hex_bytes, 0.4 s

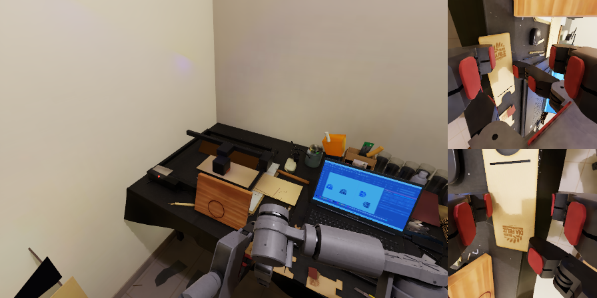R 162 805 425, 13 96 26, -40 29 -87, 106. L 101 723 455, 44 57 69, 30 -82 48, 106. Base. Camera 802, -1 56 83, 100 1 0

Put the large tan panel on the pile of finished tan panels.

80285B7EB7FD80B7E4005800800800800800800000800800800
